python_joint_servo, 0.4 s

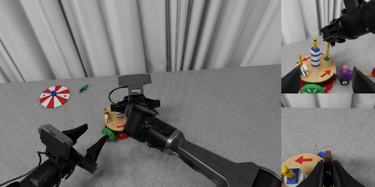R joints 45 102 -91 -43 48 60, 423 -49 145, 78 5 -62, 4 -100 -3, 11. L joints -37 66 -35 11 -18 -11, 292 71 170, 76 -63 -17, -64 -77 0, 61. Camera 2 -30 654, 66 -7 -75, -10 -99 0
right.servo_j([0.780, 1.782, -1.586, -0.748, 0.846, 1.048])
right.gripper.move(0.011)
left.servo_j([-0.645, 1.152, -0.617, 0.190, -0.321, -0.197])
left.gripper.move(0.061)

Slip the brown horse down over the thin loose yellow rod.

right.servo_j([0.781, 1.789, -1.543, -0.775, 0.809, 1.090])
right.gripper.move(0.000)
